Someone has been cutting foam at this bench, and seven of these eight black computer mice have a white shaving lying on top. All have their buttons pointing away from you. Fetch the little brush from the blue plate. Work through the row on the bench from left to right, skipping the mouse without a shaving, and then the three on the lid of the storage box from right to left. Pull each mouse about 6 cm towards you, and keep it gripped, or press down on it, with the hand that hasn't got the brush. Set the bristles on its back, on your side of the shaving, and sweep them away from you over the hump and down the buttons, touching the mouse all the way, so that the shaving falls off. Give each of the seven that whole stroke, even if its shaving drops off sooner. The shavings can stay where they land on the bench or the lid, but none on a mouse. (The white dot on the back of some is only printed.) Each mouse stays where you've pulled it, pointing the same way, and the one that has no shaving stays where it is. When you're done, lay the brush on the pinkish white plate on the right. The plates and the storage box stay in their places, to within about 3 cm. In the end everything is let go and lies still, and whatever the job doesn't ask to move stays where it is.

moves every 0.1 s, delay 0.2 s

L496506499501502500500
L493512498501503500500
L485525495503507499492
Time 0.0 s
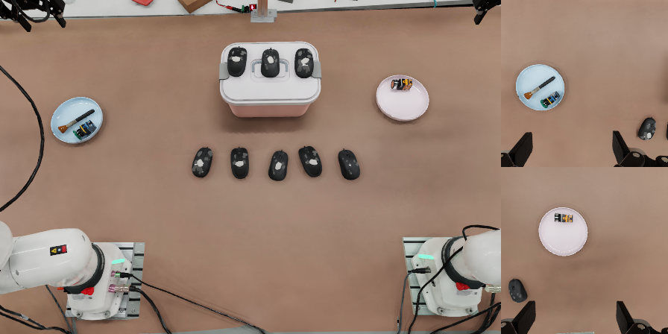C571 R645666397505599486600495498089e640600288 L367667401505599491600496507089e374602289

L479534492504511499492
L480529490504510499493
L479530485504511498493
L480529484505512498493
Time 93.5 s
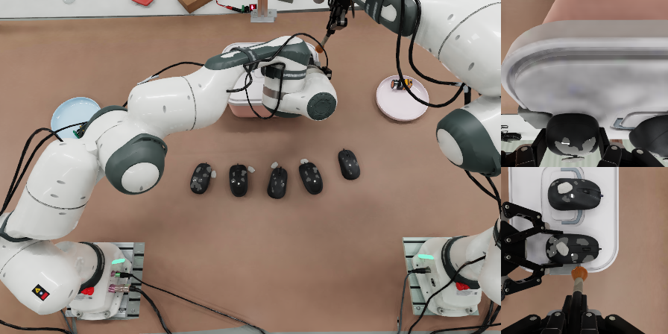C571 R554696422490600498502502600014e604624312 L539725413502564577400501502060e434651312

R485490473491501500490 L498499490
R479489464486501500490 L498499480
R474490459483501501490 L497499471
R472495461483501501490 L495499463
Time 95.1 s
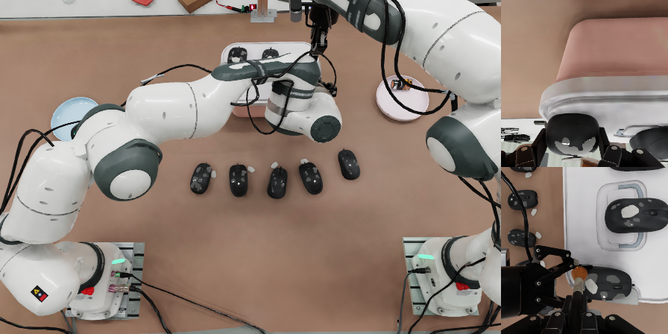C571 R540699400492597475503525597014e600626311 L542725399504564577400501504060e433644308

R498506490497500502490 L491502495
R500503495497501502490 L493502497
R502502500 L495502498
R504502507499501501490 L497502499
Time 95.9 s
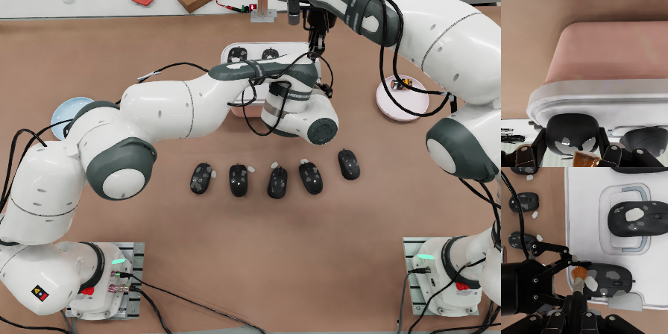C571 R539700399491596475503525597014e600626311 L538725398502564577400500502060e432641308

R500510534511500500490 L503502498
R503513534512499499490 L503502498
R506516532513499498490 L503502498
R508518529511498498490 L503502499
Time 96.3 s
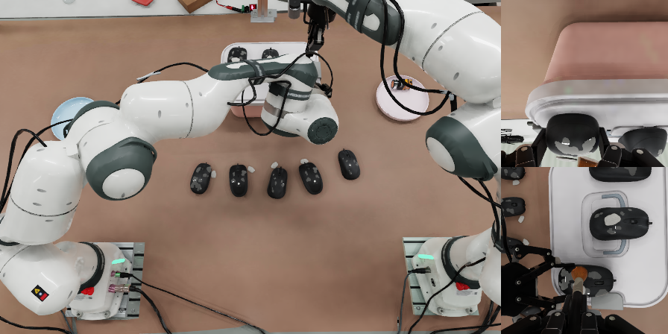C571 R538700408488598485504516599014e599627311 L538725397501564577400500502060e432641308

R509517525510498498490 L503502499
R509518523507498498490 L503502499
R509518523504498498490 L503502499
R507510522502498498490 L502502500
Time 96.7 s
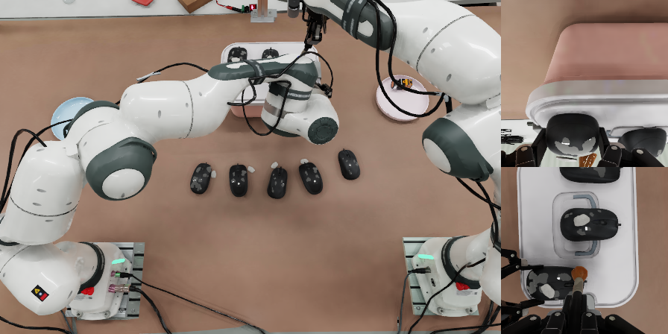C571 R538703417488599497505504600014e598628312 L538725397501565576400500502060e432641308

R505501523 L502502501
R504488522 L502502501
R504482516 L502502501
R504480510 L502502501
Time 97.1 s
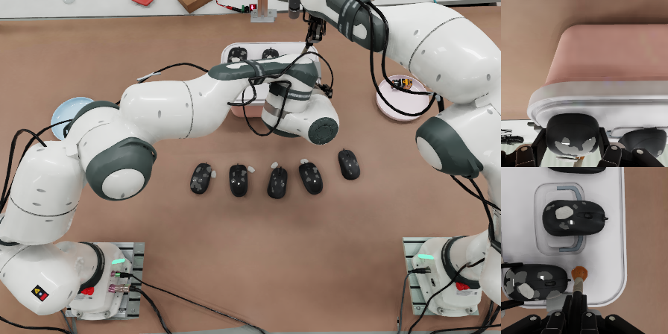C571 R540706423490599499505501600014e598631314 L538725397501565576400500502060e432641308

R503484506 L502502501
R502487503 L502502501
R501489501 L502502501
R501490500 L502502501
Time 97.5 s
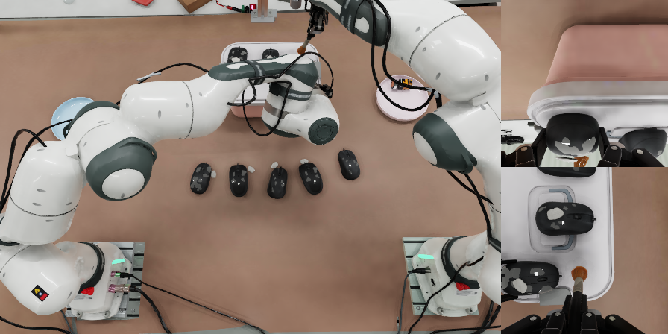C571 R541701425490600500504500600014e598633317 L538725397501565576400500502060e432641308

R501489499 L502502501
R502489499 L502502501
R503490499 L502502501
R503493500 L502502501
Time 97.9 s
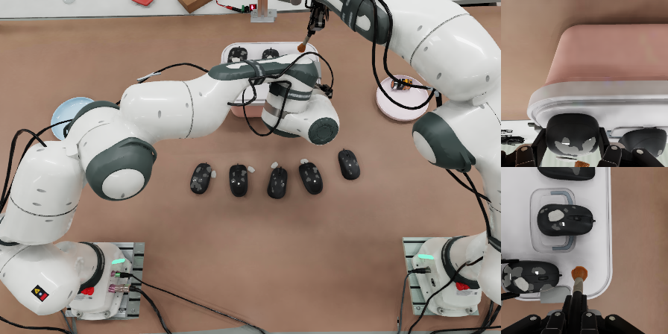C571 R540699425490600500503500600014e599634317 L538725397501565576400500502060e432641308

R503496499 L502501501
R502498499 L502501501
R502498499 L501501501
R502498499 L501501501
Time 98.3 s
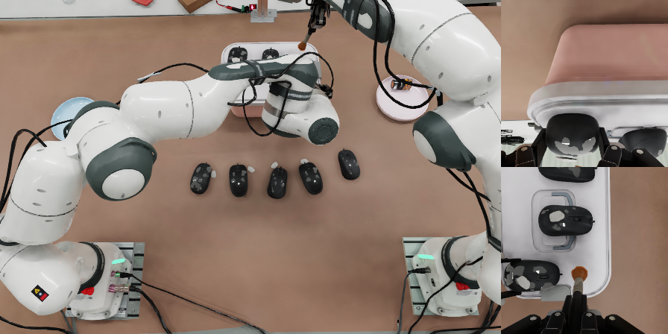C571 R541697426490600500503500600014e599634318 L538725397501565576400499502060e432641308

R501498500
hold
hold
R498500499
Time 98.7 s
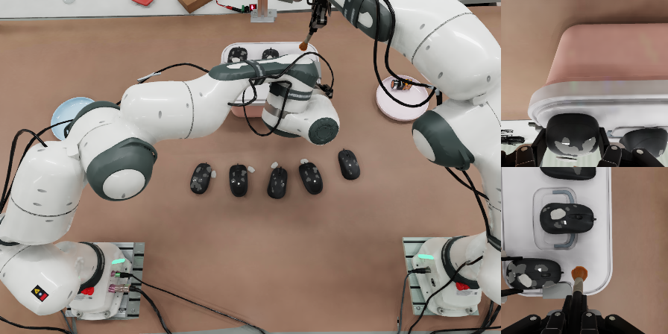C571 R542697426491600499503502600014e599635319 L538725397502565576400500502060e432641308

R498500499
R498500498
hold
hold
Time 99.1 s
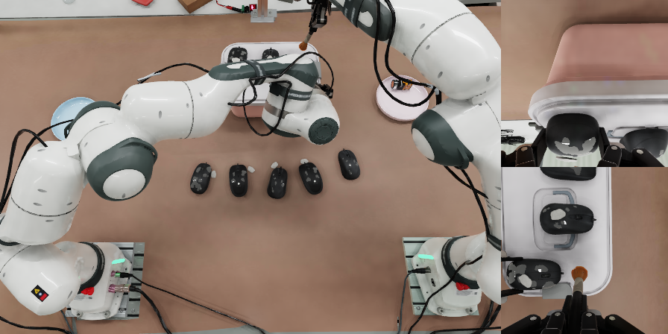C571 R541697426490600498503502600014e599635319 L539725397502565576400500503060e432641308

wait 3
R501495493498500500490
R500491486496500500490
R500486472492500500490
R499481461488500500490
R499482463489501500490
R499486459488501500490
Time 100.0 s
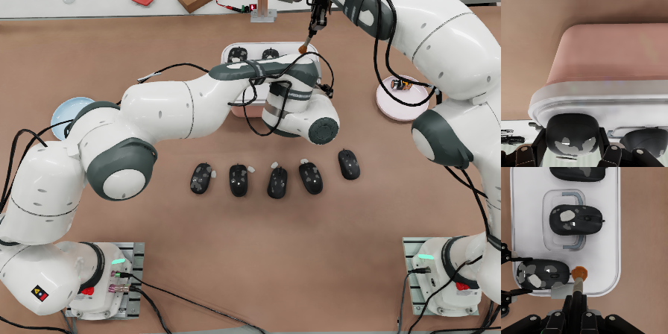C571 R541696420491599491502509600014e599635319 L539725397502565576400500503060e432641308

R499493456487502500490
R500497461488502500490
R500502464490502500490
R501505465491502500490
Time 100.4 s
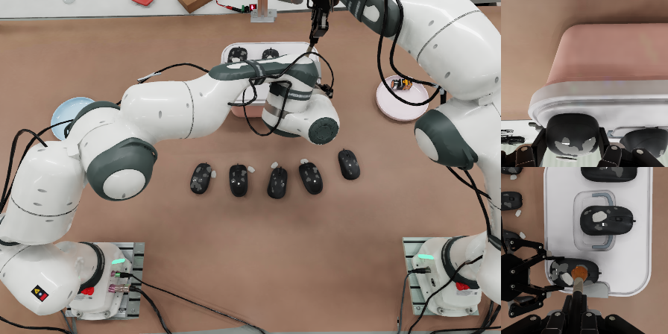C571 R540693409492597479501521598014e600634318 L539725397502565576400500503060e432641308

R504507466494502500490
R507507467496502501490
R507508471498502501490
R506510476
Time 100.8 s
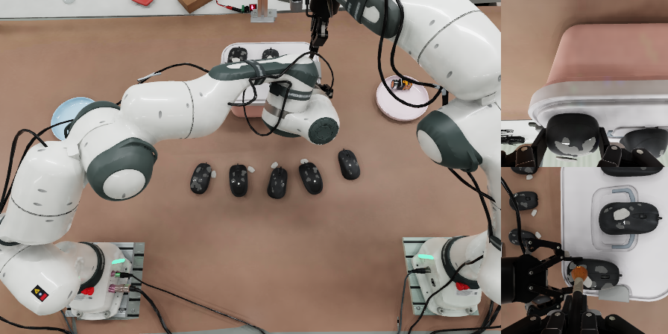C571 R540696402492596473501528596014e600631316 L539725397502565576400500503060e432641308

R507512482
R507515487
R507513492
R507509495
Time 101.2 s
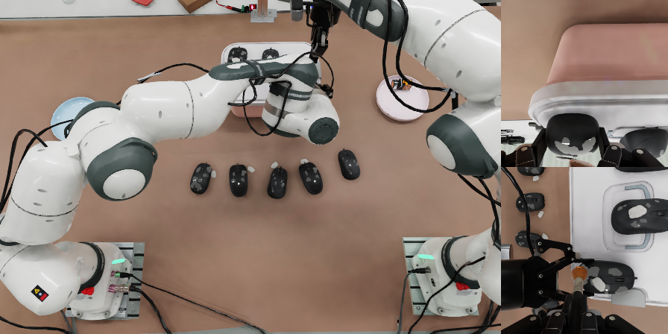C571 R540699397490595471503529596014e600627312 L539725397502565576400500503060e432641308

R506505497
R506504498
R507503501
R508502505
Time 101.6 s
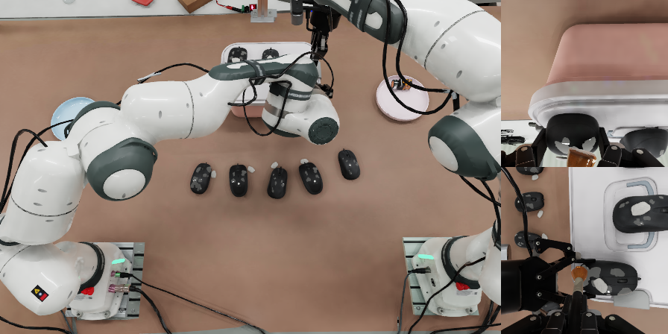C571 R541701397490595471503530595014e601626312 L539725397502565576400500503060e432641308

R508501511503499499490
R509501517505499499490
R509501524507499499490
R509503530510499499490
R508507534513499499490
R507510535515499498490
R508514535516499497490
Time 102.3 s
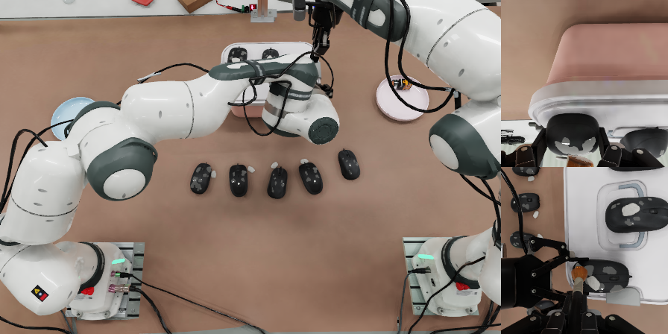C571 R541699402488596476503525597014e601626312 L539726397502565576400500503060e432641308

R509516531515499496490
R509518528514499496490
R509519527512499496490
R510520526509498496490
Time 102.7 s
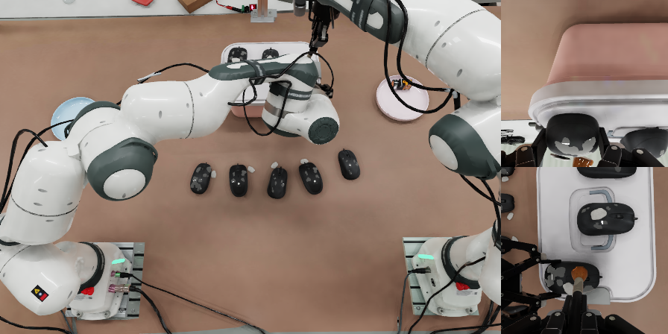C571 R541701412487599489504512599014e601626312 L539726397502565576400500503060e432641308

R510521527507498495490
R510515527505498495490
R509508527504499495490e499519518
R509497525503499496490e502518518
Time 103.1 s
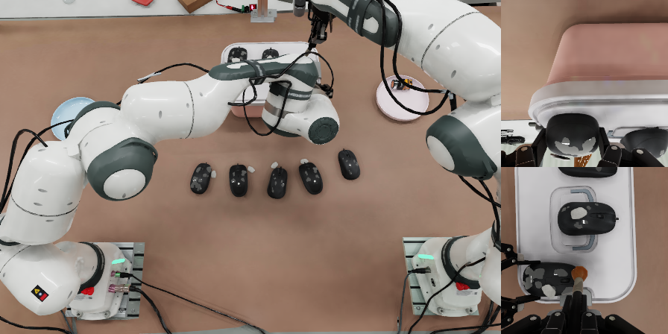C571 R542704418487599495504505600014e600627313 L539726397502565576400500503060e432641308

R509486521503498497490
R509476515502499497490
R508472509502499497490
R505480506501499496490
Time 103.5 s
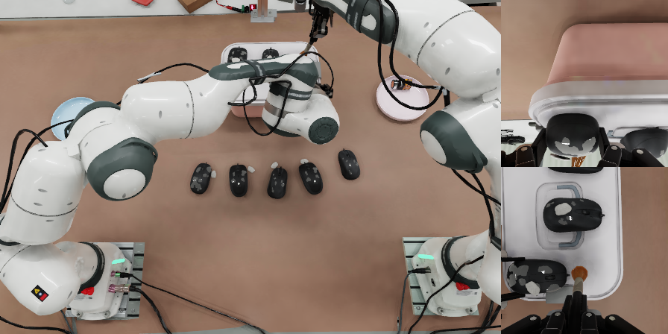C571 R543702423488599497504504600014e601631316 L539725397502565576400500503060e432641308

R504490504501499496490
R504499504501500496490
R504504505502500496490
R505504505501500496490
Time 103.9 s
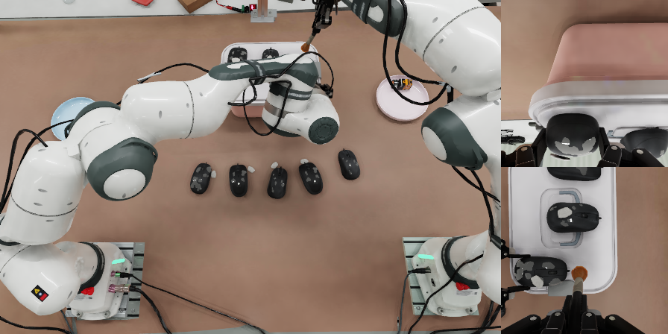C571 R543696424488599497502504600014e601631317 L539725397502565576400500503060e432641308

R504503505502500497490
R503501504
R502500502
hold
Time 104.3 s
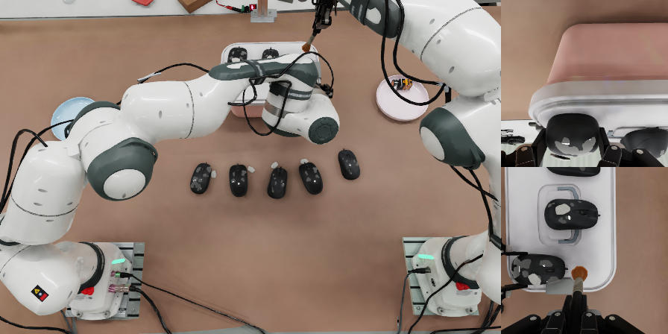C571 R544697424490599497502503600014e601632318 L539725397502565576400500503060e432641308

hold
hold
hold
hold
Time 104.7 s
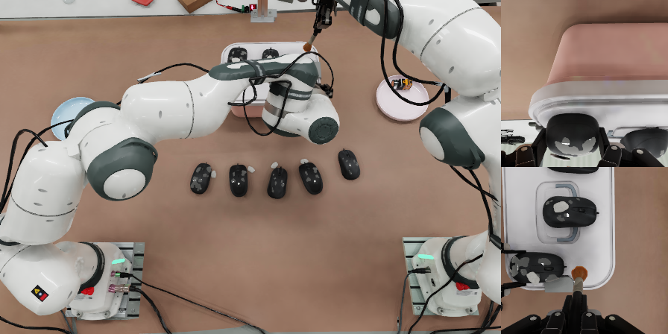C571 R545697425491600498502502600014e601632318 L539725397502565576400500503060e432641308

hold
R499495493498500500490
R498491486496500500490
R496486472491500500490
R495482458487500500490
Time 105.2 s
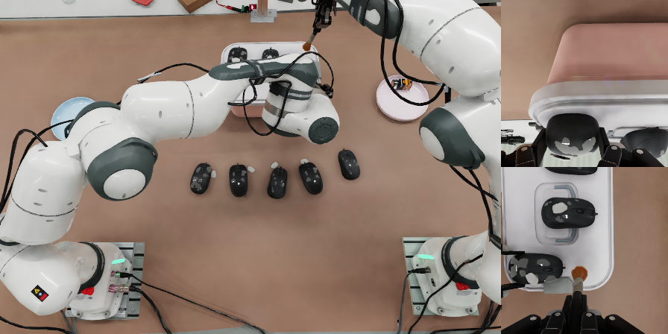C571 R544697425491600498503502600014e601632318 L539725397502565576400500503060e432641308

R496482460487500500490
R494487456486500501490
R493493452484500501490
R494497459486500502490
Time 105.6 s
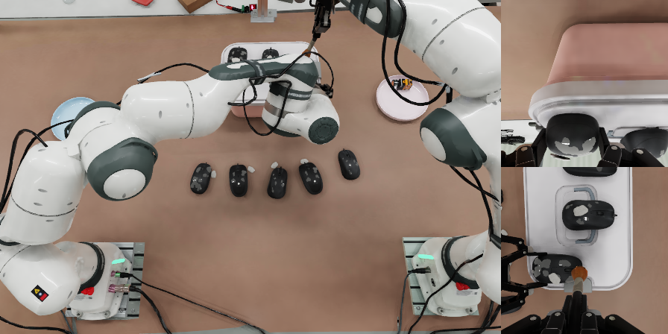C571 R543694415493599488503512599014e601632317 L539725397502565576400500503060e432641308

R493501462488500502490
R494502464489501503490
R498505464491501503490
R503506464493501503490
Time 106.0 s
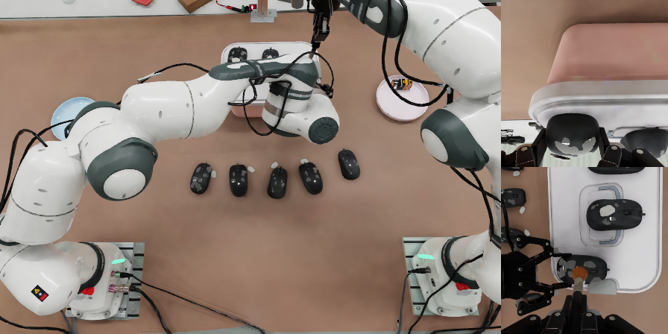C571 R541695407494597479503522598014e601631316 L539725397502565576400500503060e432641308

R503507467494500503490
R502508470496500503490
R501510476497500503490
R501512482498500503490
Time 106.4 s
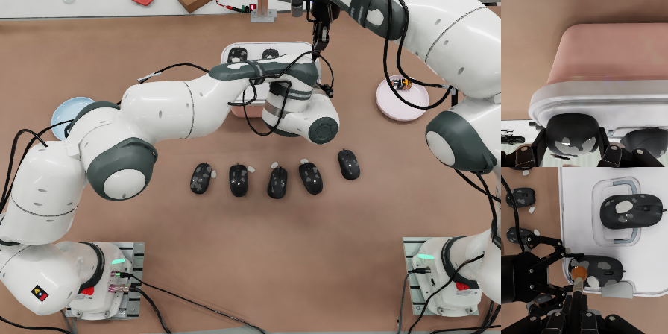C571 R542698401494596474504526596014e601628314 L539725397502565576400500503060e432641308

R501510486498499503490
R502508488498499502490
R502506489498499502490
R501506490498499502490
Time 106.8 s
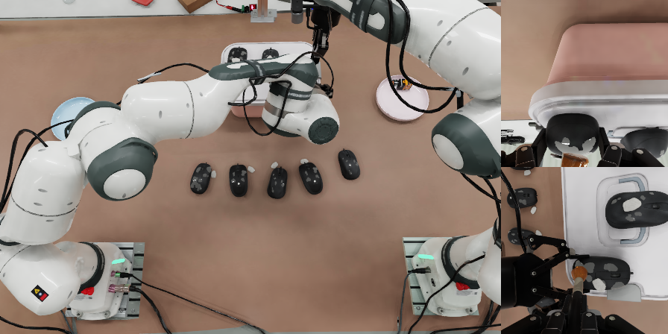C571 R542700399493596474505526596014e602626312 L539726397502565576400500503060e432641308

R504505494
R506504498
R510504504500499502490
R513504510501499502490
R513504516504499502490
R512505522506498502490
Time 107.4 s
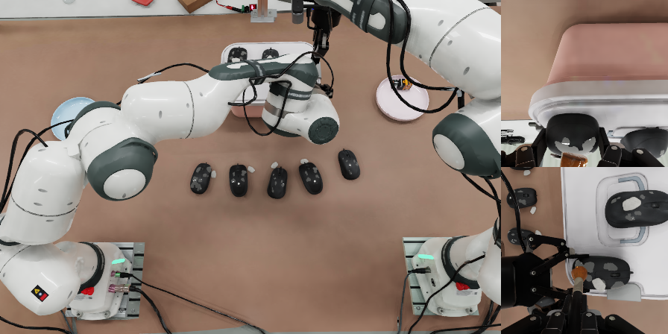C571 R543700400493596474505526596014e602625312 L539726397502565576400500503060e432641308

R509508525509498502490
R508511525511498501490
R506513523512498500490
R506513521512498499490
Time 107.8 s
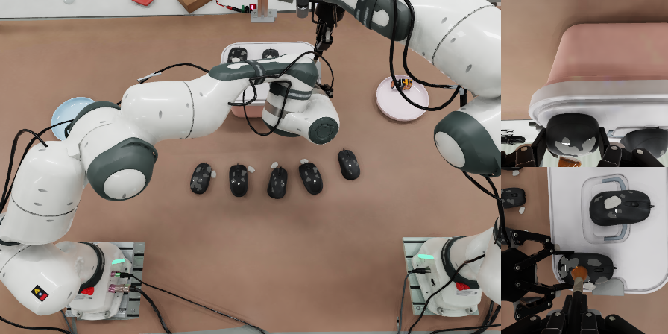C571 R544700408490598483505518598014e603625312 L539726397502565576400500503060e432641308

R506515518510498499490
R506515516509497499490
R507516516506497499490
R508516517504497499490
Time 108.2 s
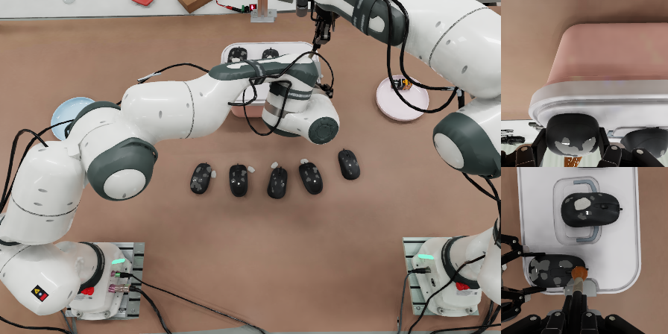C571 R544703416490599495505506600014e602625312 L539726397502565576400500503060e432641308

R507509518502498499490
R506503521
R506490520
R506481518
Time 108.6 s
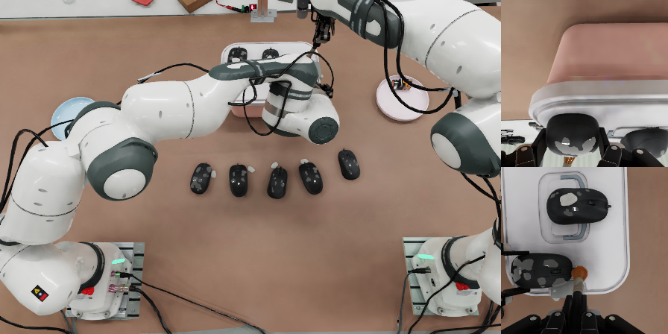C571 R546706421491600498505502600014e602627313 L539726397502565576400500503060e432641308

R505476510499497499490
R503474505498497499490
R501482502498497499490
R501491501499497499490e502506507
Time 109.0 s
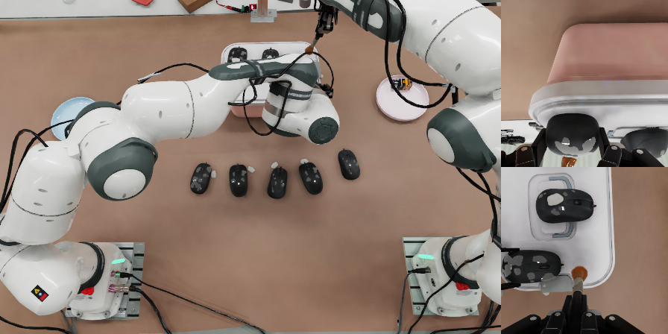C571 R547699425491600500505501600014e602629316 L539726397502565576400500503060e432641308

Re502505506
R501504499
R501503499
R501502499
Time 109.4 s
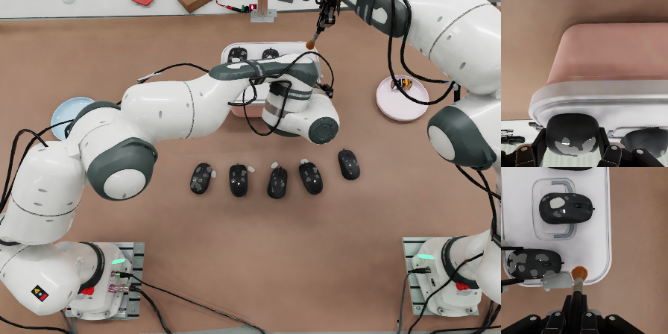C571 R547697425491600500504501600014e603629317 L539726397502565576400500503060e432641308

hold
hold
hold
hold
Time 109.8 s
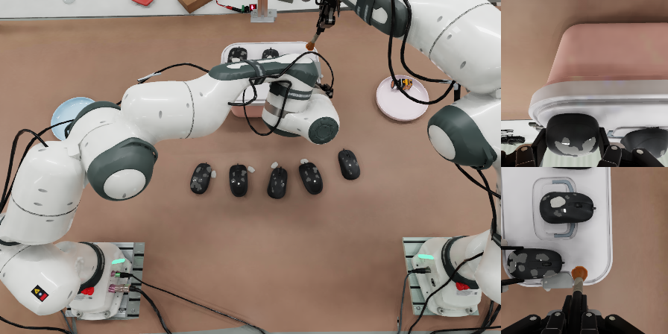C571 R547697425491600499504501600014e603630317 L539726397502565576400500503060e432641308

hold
hold
hold
hold
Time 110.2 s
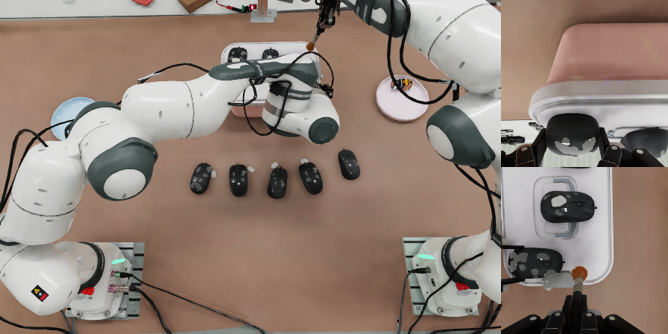C571 R547697425492600499503502600014e603630317 L539726397502565576400500503060e432641308

hold
R498498500 L499501499500500500526
R496496499500500501490 L499501499500500500526
R492492498502500502490 L499494499500500500526
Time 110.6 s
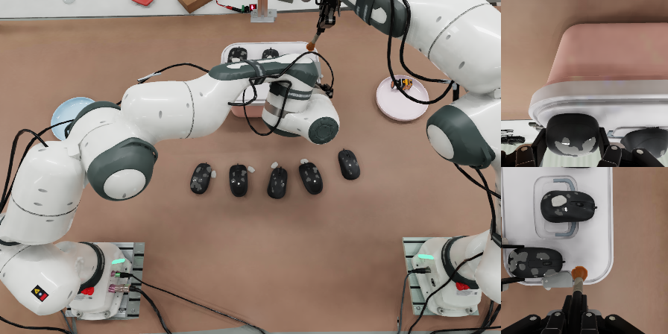C571 R547697425492600499503502600014e603630317 L539726397502565576400500503060e432642308

R488490497503501503490 L499486498500500500521
R483488495504501504490 L499465499501500499509
R479485494506501505490 L499447499
R477486491506502505490 L491441502
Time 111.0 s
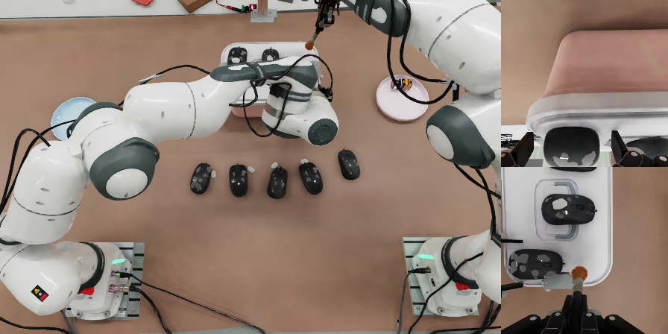C571 R545696425491600500502500600014e603630317 L538728397502566576400499503086e432642308

R478489488506502506490 L482440505
R480495486505503506490 L466453511
R482500485505503506490 L454467514
R487502485504504505490 L457478509
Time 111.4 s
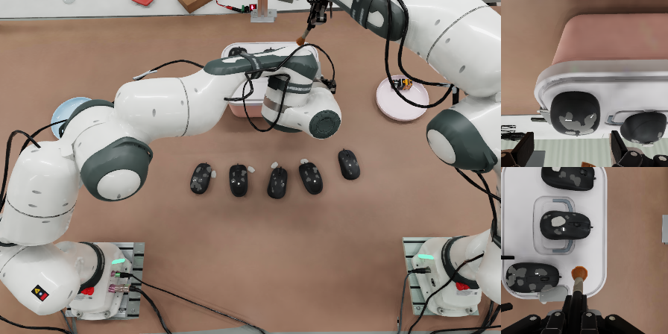C571 R538693425487599506500494600014e602628315 L538717399503565576400501503086e429637307

R489503485503504504490 L455482508500501501500
R491502486502503504490 L458482507
R492501487502503504490 L460481506
R495500489502503504490 L467479503
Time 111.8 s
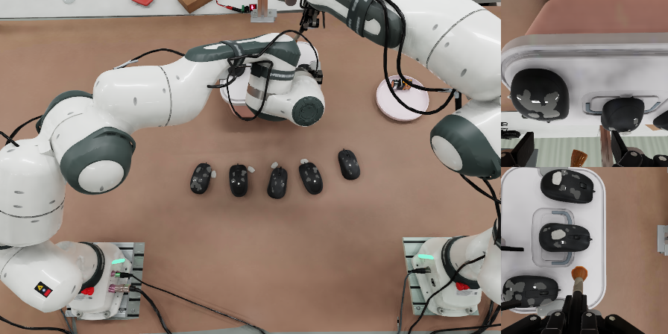C571 R533694424484598510501490600014e601626312 L527716404503566575400500503086e423632309

R495500489502504503490 L470479503
R496499489501504503490 L473478502503501500500
R496499489501504503490 L475478502503501500500
R497499489501503503490 L477478503503501500500
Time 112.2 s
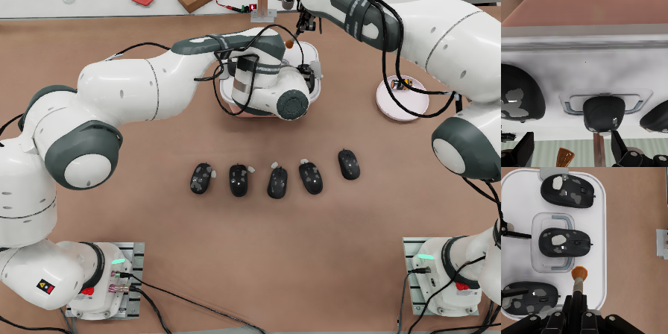C571 R531695423483598511501489599014e601625310 L520717406503567574400500504086e419628309

R497498490501503503490 L478478503504500500500
R499498490501503503490 L482478501504500500500
R498497490501503503490 L483479501504500500500
R498498490501503503490 L483478502504500500500
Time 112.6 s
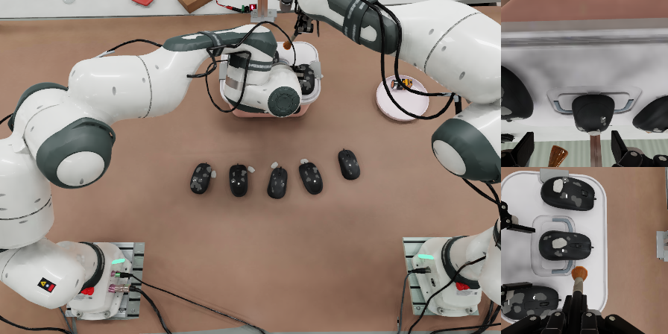C571 R530696423482598512501488599014e600625310 L517717407503567574400500504086e417627309

R498498490501503503490 L482478503504500500500
R498498490501503503490 L483478503504500500500
R499497490501503503490 L485478501504500500500
R500497490500504503490 L487478500504500500500
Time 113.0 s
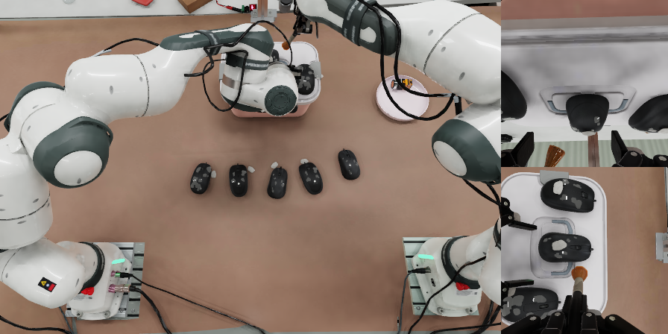C571 R529696423482597513501487599014e600624310 L515717408503567574400500504086e416626309

R501497490500504502490 L489478499504501500500
R501496491500504502490 L490478499504501500500
R502499490500503502490 L490478500504500500500
R504503491 L490479500504500500500
